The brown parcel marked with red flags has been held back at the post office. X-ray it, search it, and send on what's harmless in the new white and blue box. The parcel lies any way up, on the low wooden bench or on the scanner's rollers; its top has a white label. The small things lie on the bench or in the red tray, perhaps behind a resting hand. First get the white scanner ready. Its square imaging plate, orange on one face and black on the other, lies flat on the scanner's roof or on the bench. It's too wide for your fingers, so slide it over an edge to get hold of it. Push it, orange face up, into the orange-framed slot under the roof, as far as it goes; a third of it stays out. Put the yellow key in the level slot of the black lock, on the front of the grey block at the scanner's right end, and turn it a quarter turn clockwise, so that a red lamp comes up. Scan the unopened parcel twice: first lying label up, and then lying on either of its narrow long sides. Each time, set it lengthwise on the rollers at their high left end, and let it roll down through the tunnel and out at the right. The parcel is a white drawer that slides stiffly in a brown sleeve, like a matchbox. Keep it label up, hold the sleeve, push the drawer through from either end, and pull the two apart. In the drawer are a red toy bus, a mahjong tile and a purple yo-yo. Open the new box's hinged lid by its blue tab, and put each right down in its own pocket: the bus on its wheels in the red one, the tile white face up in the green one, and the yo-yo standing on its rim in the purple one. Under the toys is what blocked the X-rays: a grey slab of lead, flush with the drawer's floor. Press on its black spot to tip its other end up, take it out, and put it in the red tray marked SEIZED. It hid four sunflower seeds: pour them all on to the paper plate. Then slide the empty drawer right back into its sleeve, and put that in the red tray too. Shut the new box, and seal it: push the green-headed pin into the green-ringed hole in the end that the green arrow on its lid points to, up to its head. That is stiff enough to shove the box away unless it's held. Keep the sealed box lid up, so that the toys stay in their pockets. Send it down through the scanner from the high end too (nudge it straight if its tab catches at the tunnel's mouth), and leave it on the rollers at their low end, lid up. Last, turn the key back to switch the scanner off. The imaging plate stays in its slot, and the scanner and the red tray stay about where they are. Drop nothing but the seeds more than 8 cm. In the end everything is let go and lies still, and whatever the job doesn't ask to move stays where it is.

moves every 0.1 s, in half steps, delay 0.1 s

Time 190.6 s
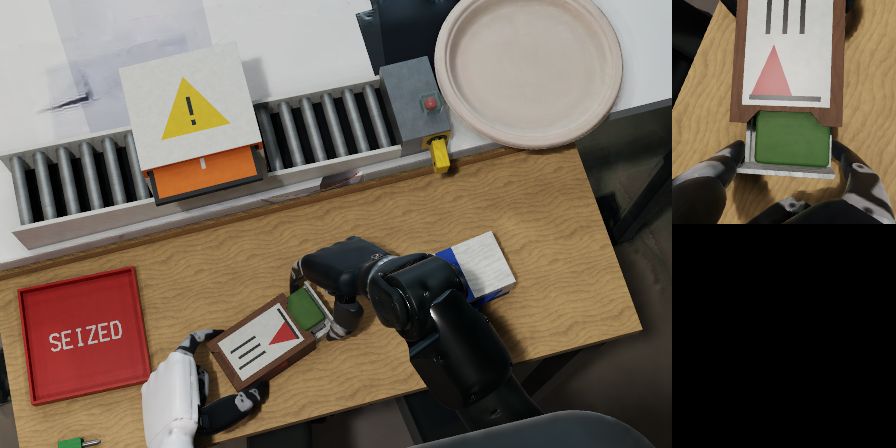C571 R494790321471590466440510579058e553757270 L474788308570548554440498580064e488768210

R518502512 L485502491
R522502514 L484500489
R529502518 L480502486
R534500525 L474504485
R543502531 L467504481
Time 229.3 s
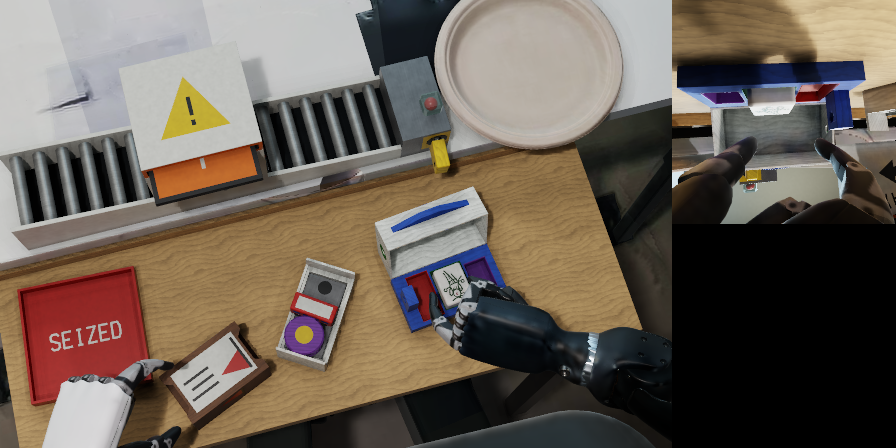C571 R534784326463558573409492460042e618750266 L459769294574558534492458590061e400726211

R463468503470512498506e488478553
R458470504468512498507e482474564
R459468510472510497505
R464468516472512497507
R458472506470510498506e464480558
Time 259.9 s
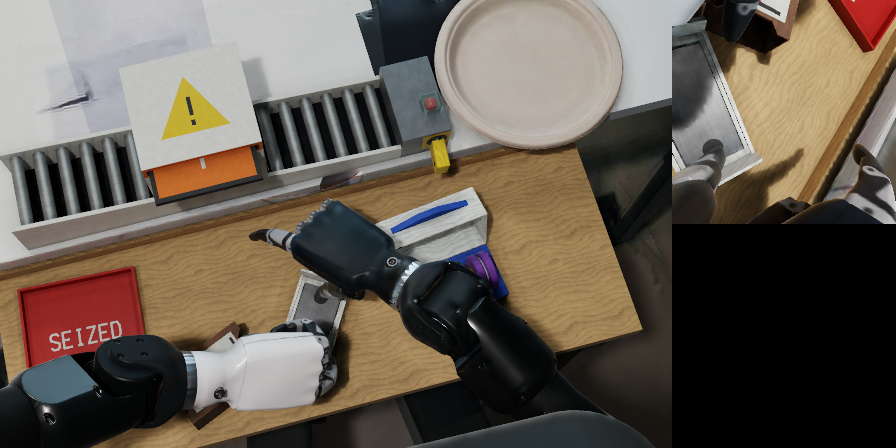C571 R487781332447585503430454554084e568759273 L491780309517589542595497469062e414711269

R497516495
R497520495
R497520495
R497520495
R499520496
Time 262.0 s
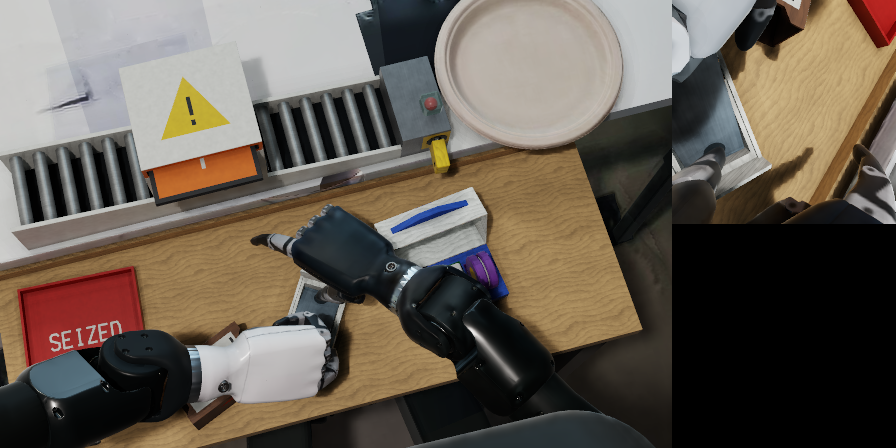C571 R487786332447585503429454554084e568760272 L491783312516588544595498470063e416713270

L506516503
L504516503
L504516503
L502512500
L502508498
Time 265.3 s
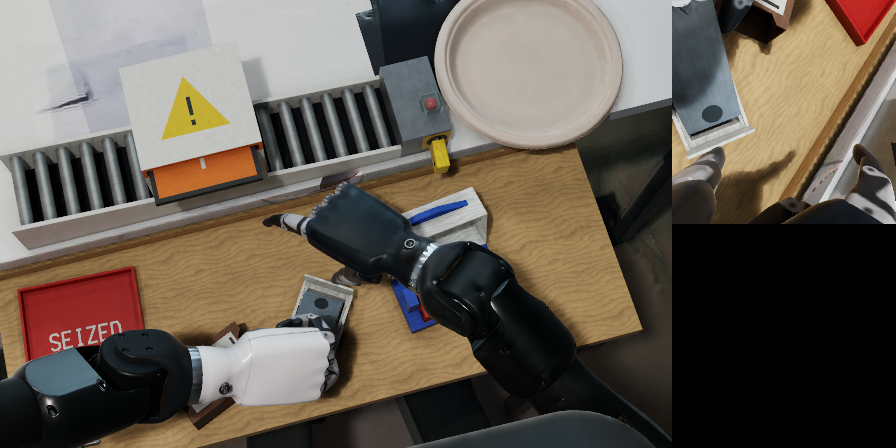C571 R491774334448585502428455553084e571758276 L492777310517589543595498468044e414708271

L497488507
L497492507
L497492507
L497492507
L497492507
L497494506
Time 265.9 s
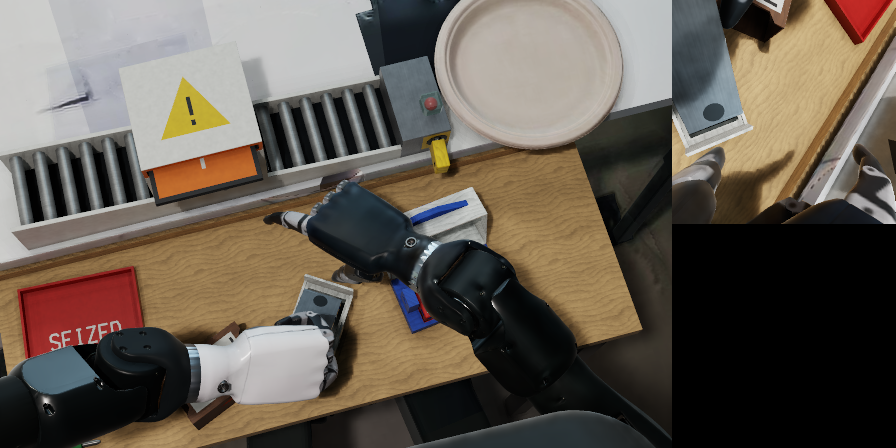C571 R491774334448585502429455554084e571758276 L492776311516588544595498469044e414707271

hold
hold
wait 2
R511502498491492492500 L490486500502484502490
R520504494483482484500 L477472502506468503490
R527506499483478480495 L461472501506462503490
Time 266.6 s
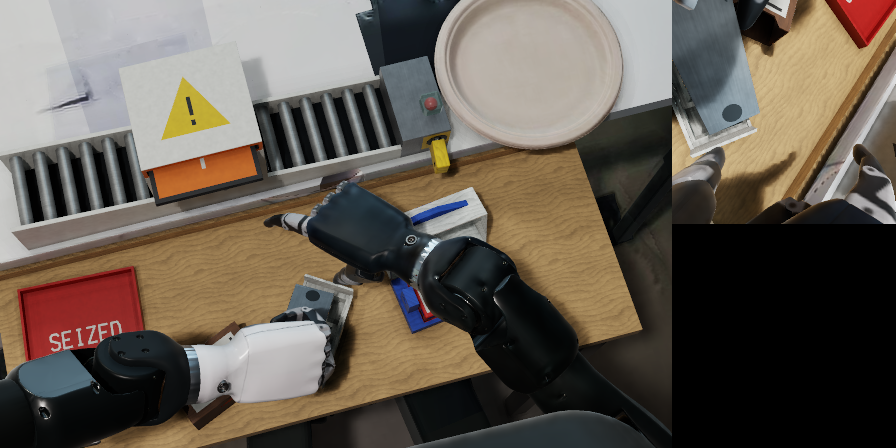C571 R492774333450587496426459553084e572756278 L490774312511588546597500477044e413706269

R530506504486480479495 L451480501506460503490
R526514501484480477500 L443496501504460503490
R521518498482480478500e508454553 L443500501504462503490
R513522494482478478500e502452551 L440506503506460503490
R515526497484478477500 L442510505506460503490e484538456
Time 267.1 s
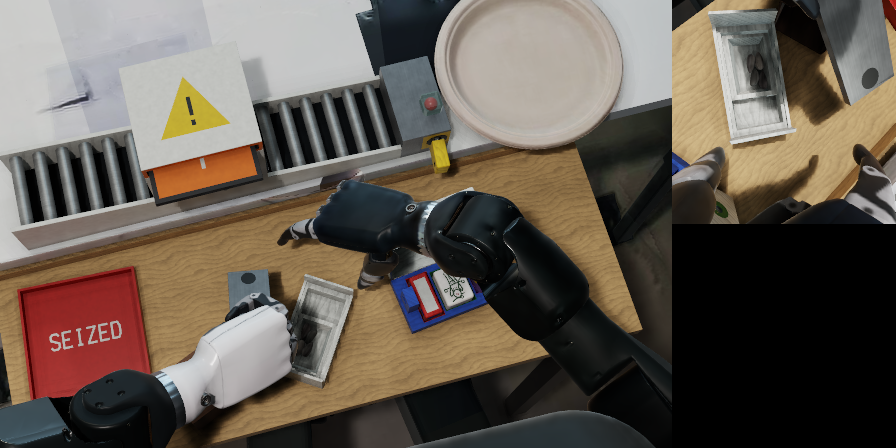C571 R497779331467591474412481544084e573748288 L477770314491585552599504512044e407706261

R509528494486480479500 L446514504504460503490e490546457
R499530485483480480500 L448516504504460503490
R496518489490488488500e483466527 L453516503506462503490
R489502494497494495500e496476520 L454514505506462503490
R497494504 L460516507506462503490e513566466
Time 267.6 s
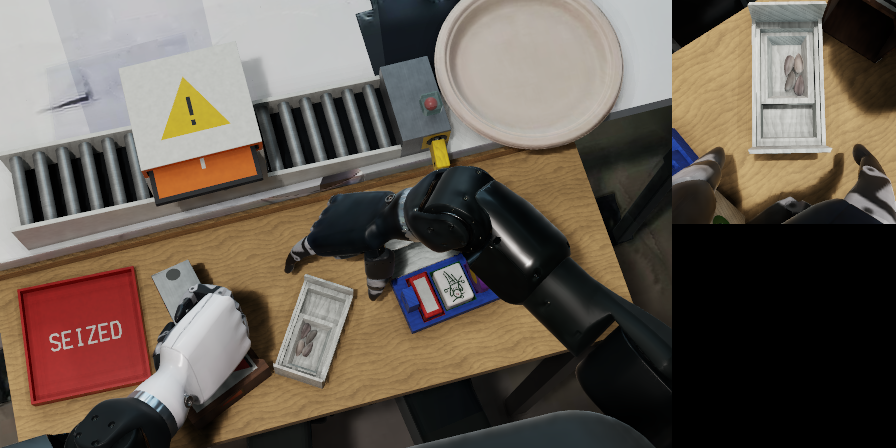C571 R499786328485590459405499532084e570740296 L462772317468581549588506547044e405715254

R503496507 L464516507506462503490e517576463
L465522503504460501490
L463524503504460503490
Re510486512 L466518508506460503490e536568481
Re512484512 L469516510506460503490e543574478
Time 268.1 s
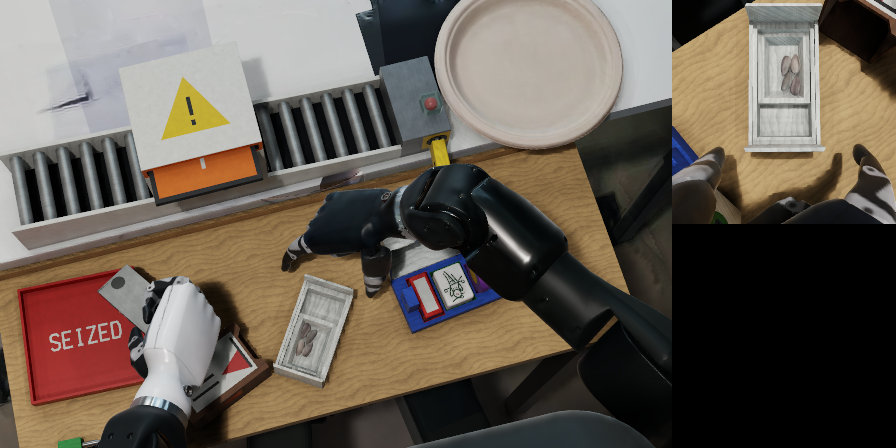C571 R498785328485590459405498532084e570739297 L450775320448577538564506577044e410730249

R507498507 L472520507504460501490
R503496507 L473524503504460503490
L474518509506460503490e556564493
R499502496 L475516512506460503490e565566490
L478520508506458503490
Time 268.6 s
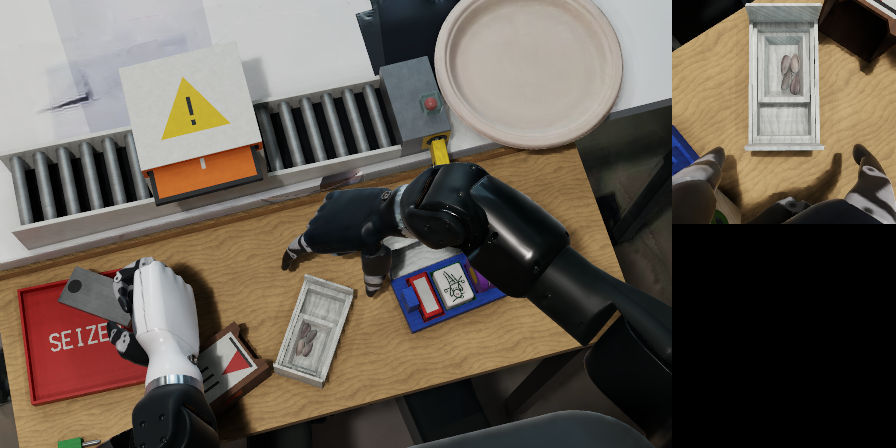C571 R499785329485591460405499532084e571737298 L443777322436573523536503593044e420742248

Re510486510 L478524506504460503490
Re510484512 L482518511504460503490
R505498507 L479514512505460505490e585552502
R501496504 L484518511506460503490e600556499
R499502496 L489526504502460500490
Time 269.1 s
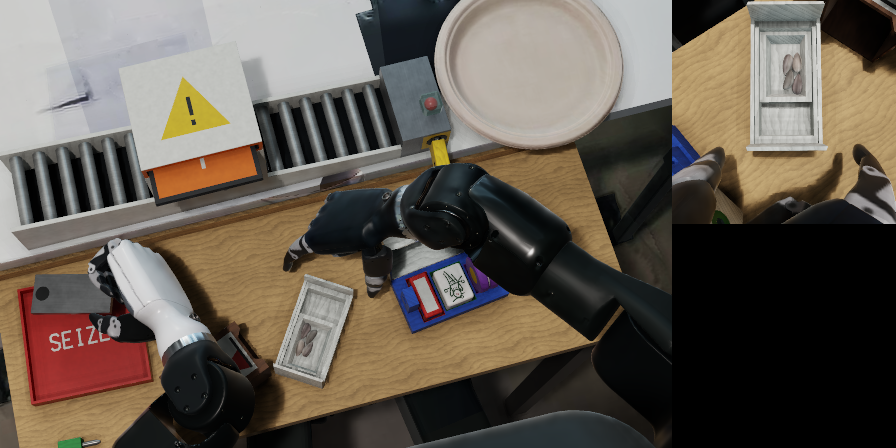C571 R499785329486590460405500532084e573735300 L435780325428569500498497600044e437753249

R499502496 L498524500500476500490
L502520500500490500490
L500514502502494500490e543520488
Re506486509 L498516502e548524485
Re506486509 L505524497498496498490
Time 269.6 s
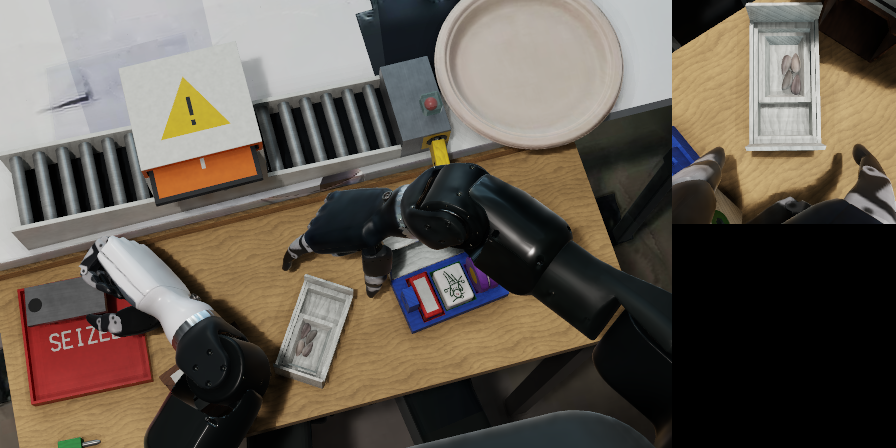C571 R498785328485590459405499532084e573735300 L433783326428569492485495599044e449759250

R503498507 L503524494
R501498504 L500520498500496502490
L500512502e543514490
R500502498 L502506502e539514489
R500502500 L507510495
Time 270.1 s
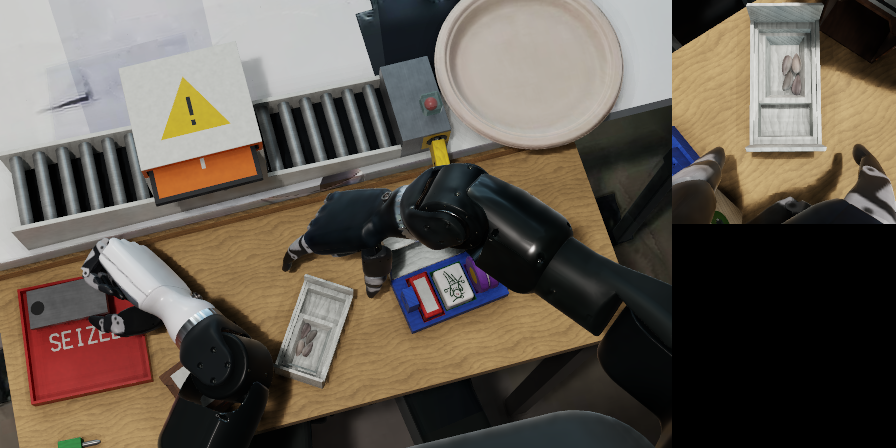C571 R499785329486590460405499532084e573734301 L433787326429569490482495598044e455761248

R498500500 L505506497
hold
hold
hold
hold
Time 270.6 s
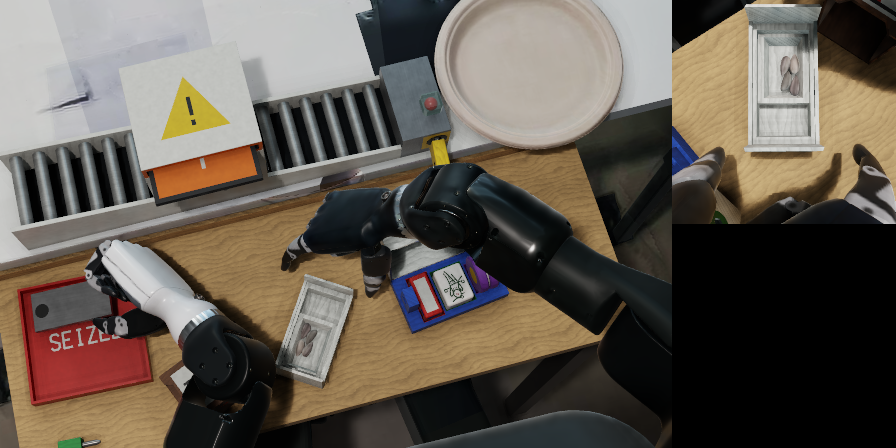C571 R499785329485590460405499532084e573734301 L434788326429569490482496598044e457762248

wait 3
R499516494499496496500 L502510500
R498532487500494490500 L504520501
R495536483499496494500 L502516498498498500516
R486530479 L502508498500500500516e526508493
R490520486 L500500500500500500514e522506492
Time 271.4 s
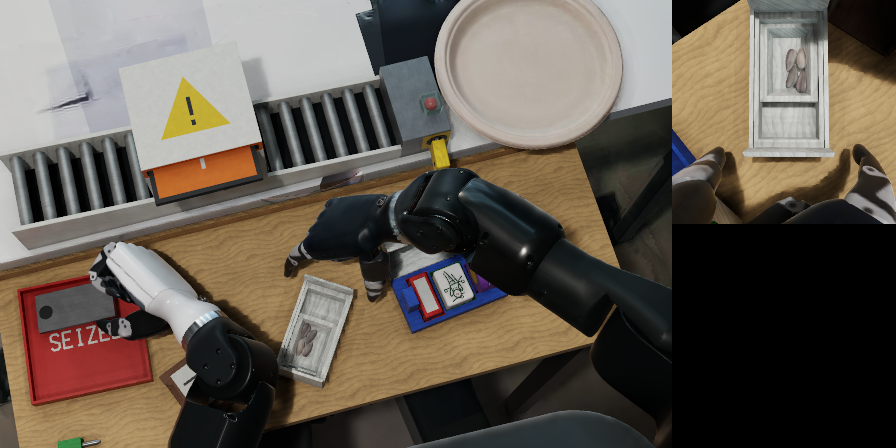C571 R498789328489591460405502531084e571734301 L434790326427568490483496598046e459762247

R498514487 L505506497499498496505
R500506492500498500460 L503504496
R499504494500498500460 L500502498
R499504496500498500460
R499504496500498500460
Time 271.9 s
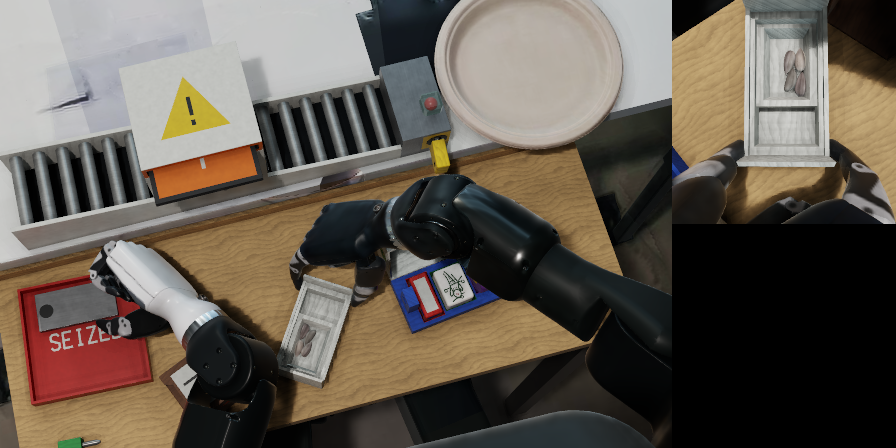C571 R498791327489591460405503531057e571735300 L434790326428569490483497598047e461763247

R499502496500498500460
R499502496500498500460
R501472496 L506482499
R501444496 L512464500
R502452502 L511466504
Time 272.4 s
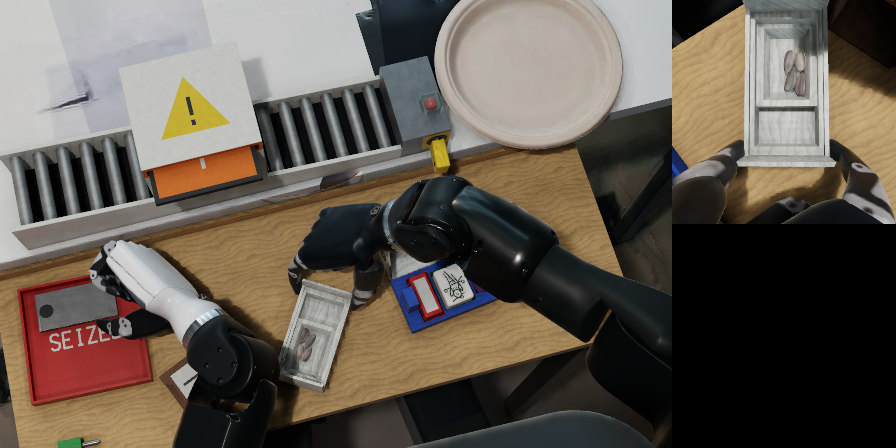C571 R498788324491591458404504528057e571734301 L435787325428569489482497598047e461763247

R506476513e513478515 L507476503
R504490511e508482512 L506482501
R504490513 L506482503e518502499
R502490513 L506482503e521504498
R500490508 L507486503
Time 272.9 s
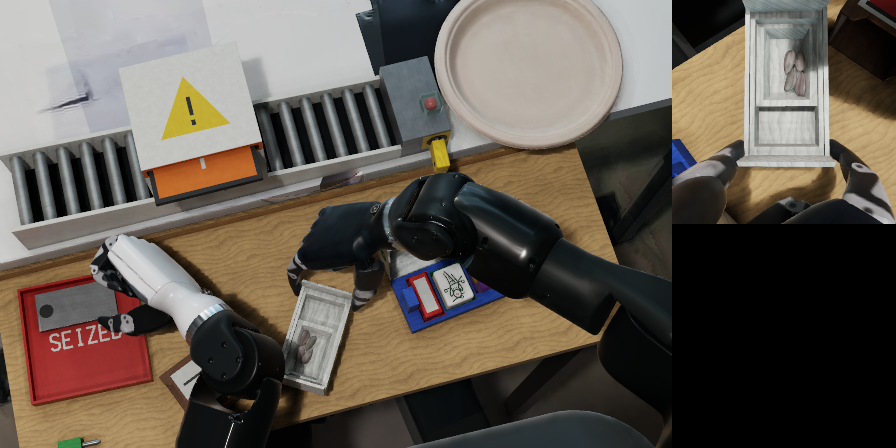C571 R498786325491591459404504529057e573732302 L436783326429569489482497598047e462763247

R501492506 L504492503
R499496504 L500496502
hold
hold
hold
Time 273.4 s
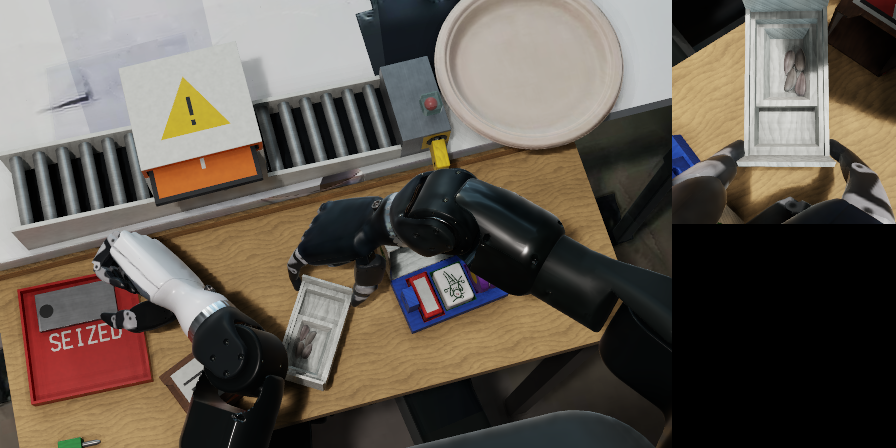C571 R498785326491591459404503529057e574732302 L437782326429569489482497598047e464763247

hold
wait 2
R520478502503504496490 L508496489506502491508
R540454506505508493490 L516492481510502482508
R555442511508508489490 L519492473512502478506
R546462513508506491490 L510496478507500485500
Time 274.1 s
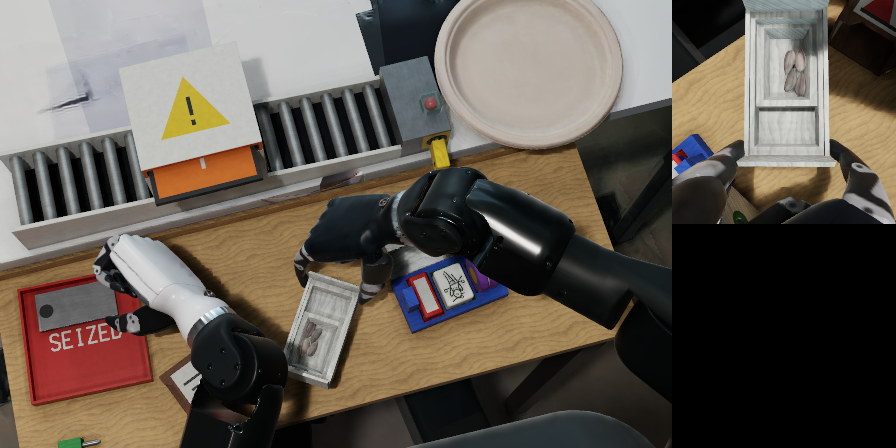C571 R503778326493592462406506533057e578730304 L440780324435576495483492598051e465764244

R545460519507506493490 L511498476507500483508e526512468
R551454522508508489490 L516498472508500477508e532514463
R558444527511510488490 L523498468511500474506
R541458522510508492490 L514500478507502483500
R541460528510508492490 L512500478507502483508
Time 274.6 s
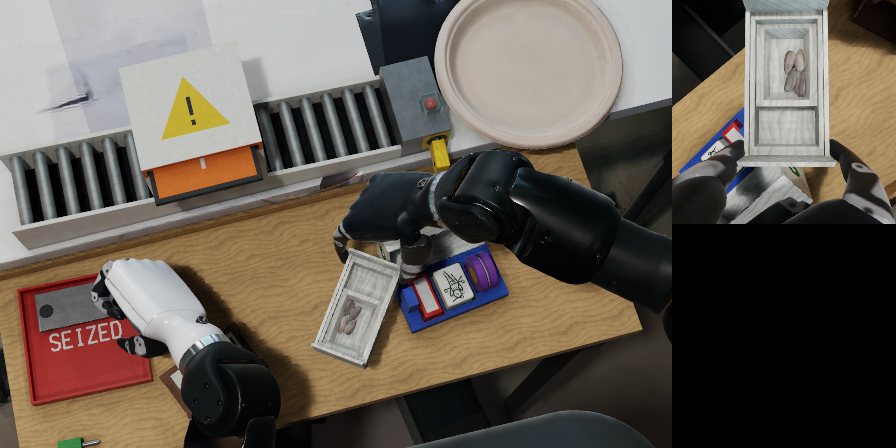C571 R513768330496595468408510539057e587723306 L443778318447585500482488598056e469767237

R548458534510510490490 L515498474508502479508e524508470
R555448543512512488490 L516496469511500476505e527508465
R540460534510508492490 L515500476508498481500
R539464538510508490490 L510500478507498483507
R545464543512510488490 L515500476508500477507
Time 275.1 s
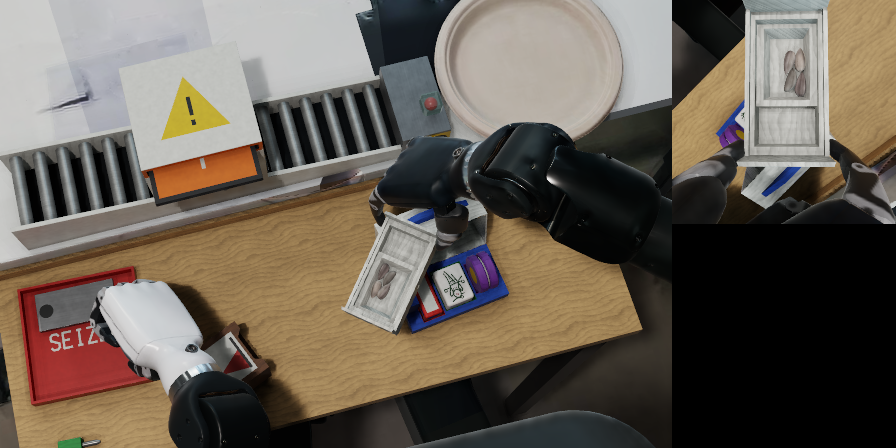C571 R522759336501597474412513545057e592716308 L446778313462592507480485597063e472768231

R551458553515514487490 L516500470509500475506
R537468540510510490490 L508500477505498483500
R537472542510510490490 L508502479505498483507
R543472551513512486490 L512502478506498479507
R550468559515514485490 L514500472507498475505
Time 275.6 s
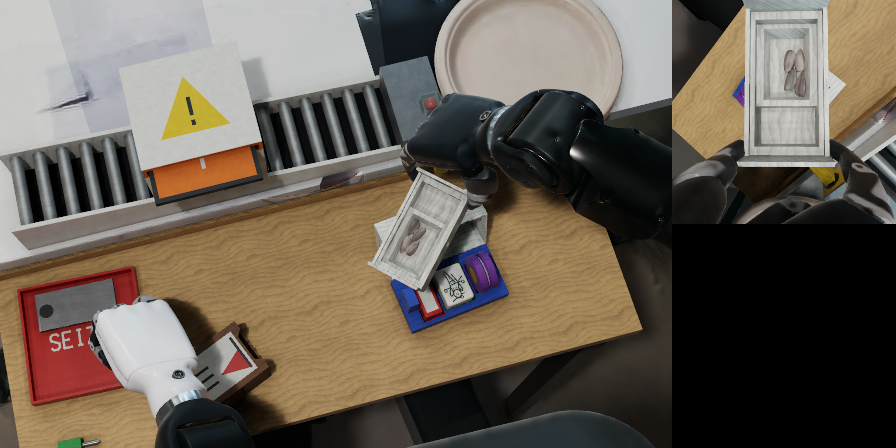C571 R529752346507598482417515553057e595710310 L449777309477596513478482596068e474769227

R536474544512510490490e509460506 L508502479505498483500
R536478544512510490490e509462506 L506502481505496483507
R542476555514512489490 L512504480507496477507
R548472566517516487490 L510500478509494475505
R534478547512510490490 L506502481505496483500
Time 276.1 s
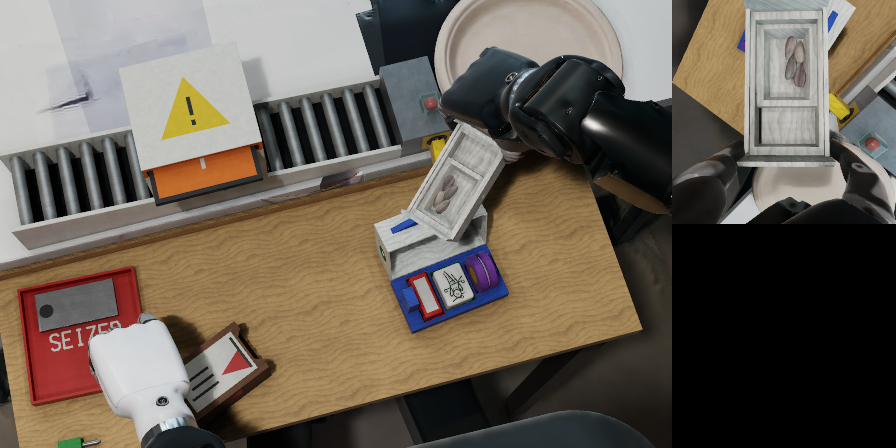C571 R540747359516598493425517564057e596702311 L452777304496598519472481594072e475769221

R534484545512510490490 L507504483503496482507
R540488555517512487490 L509504483507496477507
R547486562517514485490 L508504481507494475505
R532488543512510490490 L503504484503494484500
R532490543512510490490 L505504487503496482505
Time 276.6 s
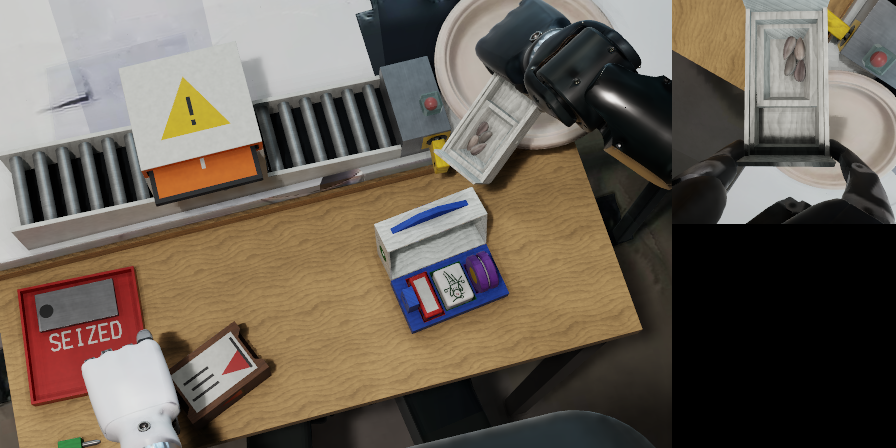C571 R548744370524597501432516572057e595698312 L454778301510597523467482592077e477769218

R541494551514512489490 L511504488507496477505
R549494560517514485490 L505504485507492475500
R531496541512508490490 L502504488505494483500
R528498536512508490490 L504504491505494483500
R538502544514510489490 L508504491506494479500
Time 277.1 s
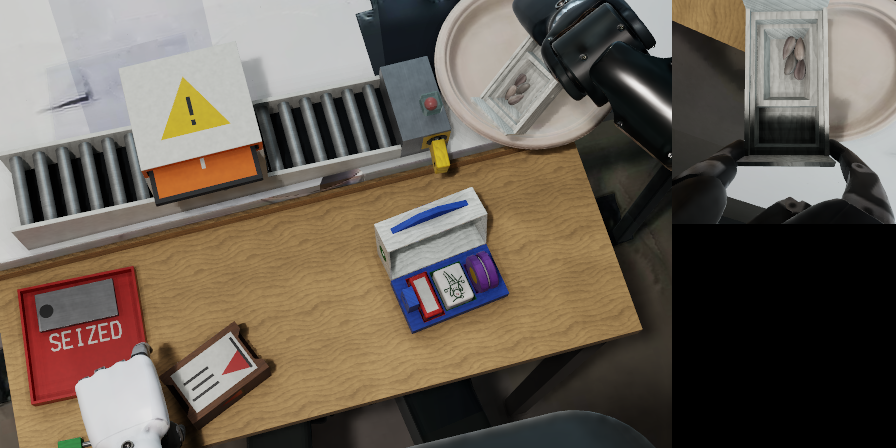C571 R558742382533594510441512580057e593697312 L456779298527592528460484590080e478769214

R549504552517514487490 L506506489507494477500
R534502535510510490490e484518501 L503504493505496485500e489500482
R532504533510510490490e482520501 L502504492505494483500e489500482
R542516537511512488490 L503504494506494479500
R553520543515514487490 L503508493507492477500
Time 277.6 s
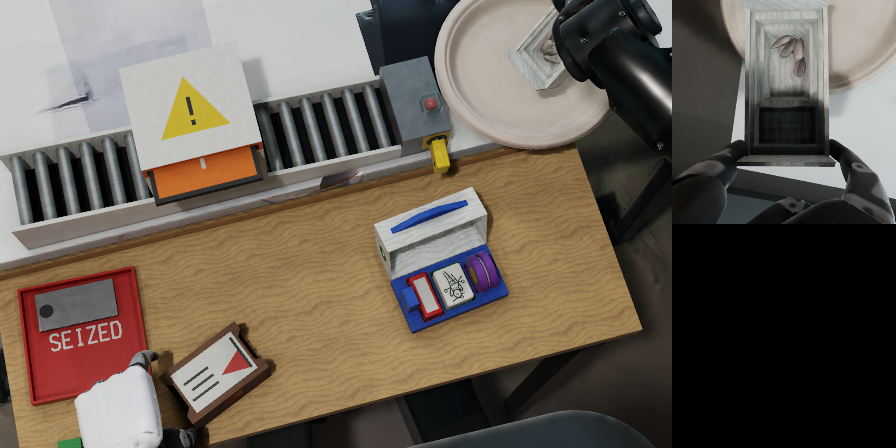C571 R569741394543588519451506587057e590699313 L458779297542584535454487588080e478769210

R537516528510510492490 L499508494505494485500
R536516525513510486490 L501510496506492479500
R546514535521510478490 L506512499508490467500
R519516518522502470490 L504516499510486461500
R485516495519492467490 L502518500510486461500
